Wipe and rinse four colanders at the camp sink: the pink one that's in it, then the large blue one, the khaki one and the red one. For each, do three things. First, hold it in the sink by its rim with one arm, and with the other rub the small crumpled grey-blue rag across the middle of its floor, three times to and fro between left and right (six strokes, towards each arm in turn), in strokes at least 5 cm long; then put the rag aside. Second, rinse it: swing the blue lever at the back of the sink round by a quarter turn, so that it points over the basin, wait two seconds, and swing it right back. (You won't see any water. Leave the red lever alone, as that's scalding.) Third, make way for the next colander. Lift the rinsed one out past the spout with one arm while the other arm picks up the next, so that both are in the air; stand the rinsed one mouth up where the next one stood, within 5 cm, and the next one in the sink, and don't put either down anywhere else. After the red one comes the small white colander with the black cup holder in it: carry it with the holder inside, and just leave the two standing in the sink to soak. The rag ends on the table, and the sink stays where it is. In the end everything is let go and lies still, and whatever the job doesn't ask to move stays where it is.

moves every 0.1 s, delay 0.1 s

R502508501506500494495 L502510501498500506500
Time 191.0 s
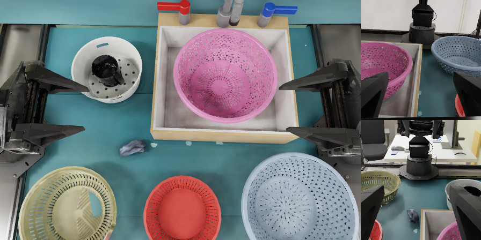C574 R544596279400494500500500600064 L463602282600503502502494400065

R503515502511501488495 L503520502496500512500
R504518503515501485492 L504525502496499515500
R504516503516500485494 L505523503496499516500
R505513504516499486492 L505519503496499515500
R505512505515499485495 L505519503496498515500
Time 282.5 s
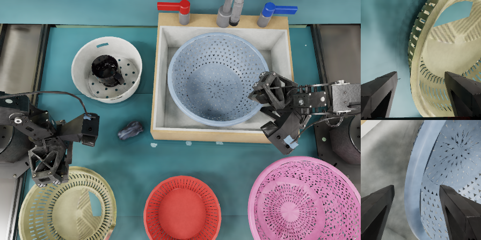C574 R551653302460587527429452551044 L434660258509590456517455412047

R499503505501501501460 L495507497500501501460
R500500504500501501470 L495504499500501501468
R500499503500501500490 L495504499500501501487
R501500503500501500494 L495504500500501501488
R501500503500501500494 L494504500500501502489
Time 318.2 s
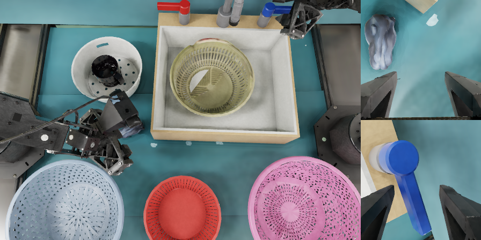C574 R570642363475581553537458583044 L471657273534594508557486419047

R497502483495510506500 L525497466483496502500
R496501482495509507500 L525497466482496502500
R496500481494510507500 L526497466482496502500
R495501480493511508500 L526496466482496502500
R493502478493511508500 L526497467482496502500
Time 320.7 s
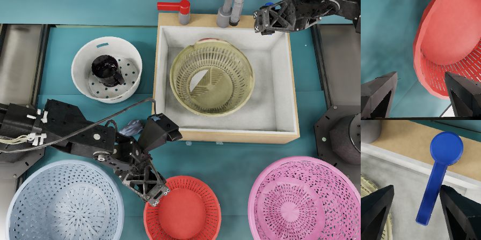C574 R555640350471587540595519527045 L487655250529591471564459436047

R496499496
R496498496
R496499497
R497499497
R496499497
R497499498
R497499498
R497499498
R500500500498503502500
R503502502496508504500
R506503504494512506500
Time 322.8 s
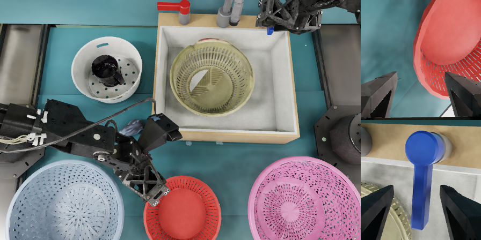C574 R557641351468588535594534501046 L487655250529591471564459436047

R511503506500504499500
R509503505500503499500
R506503502
R504503500
R502503499
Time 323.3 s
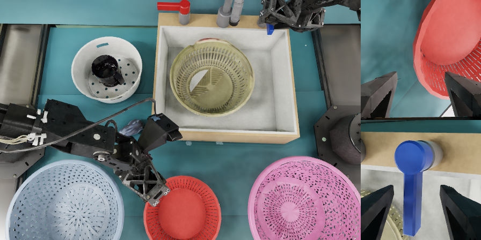C574 R559641353469588536594533499046 L487655250529591471564459436047

R504502498
R507502498
R509500500501496498500
R510499501504492497500
R510496501506488496500
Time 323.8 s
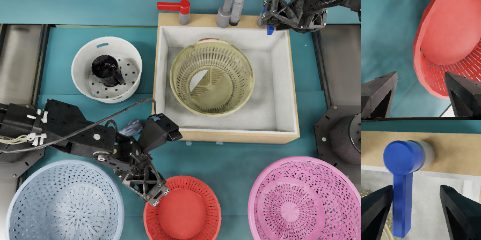C574 R561642353471589535595531501046 L487655250529591471564459436047

R510495502508486495500
R512495503509485494500
R513496504509485493500
R513496505509484492500
R514496506509484492500
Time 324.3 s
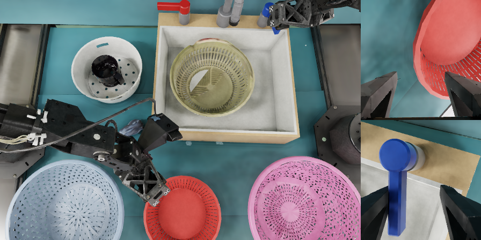C574 R565642354470587539594520527046 L487655250529591471564459436047

R515495508509484492500
R515495510509485492500
R514495511509485491500
R513495512509485491500
R511494513509484490500
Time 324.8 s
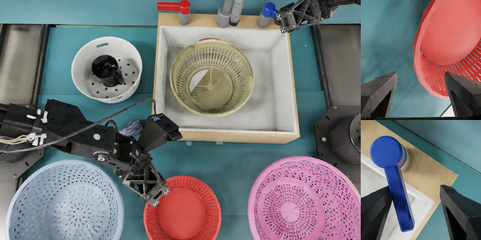C574 R570641358472586543583500556046 L487655250529591471564459436047

R510494513509485491500
R506494511507491494500
R504494511506492495500
R503494512507490494500
R503494512507490494500
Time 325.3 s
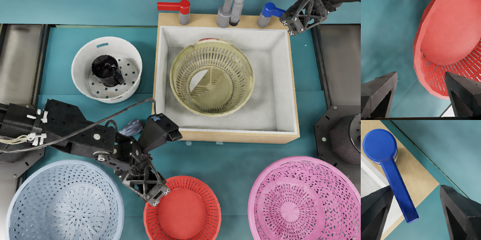C574 R573641360473585546569484571046 L487655250529591471564459436047

R501493512508489493492
R499493511509487491492
R497493510509486490488
R495493509509485490492
R495493507507490494500
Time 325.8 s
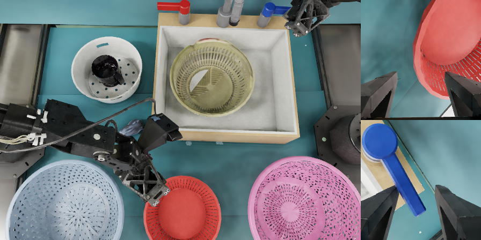C574 R574640363476584549552468579034 L487655250529591471564459436047

R496494506504495498500
R496494505
R496494505
R497494505
R497494505
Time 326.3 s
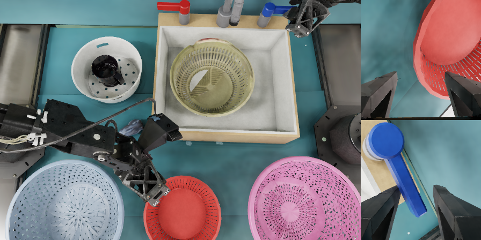C574 R574640363476583550544463582032 L487655250529591471564459436047

R497493505
R497493505
R497494504
R497495504
R497495504
R497494504
R500484496
R502474487
R501471477503496500504
R497474470503491499500
R490490463502484495508
R486503461501480493506
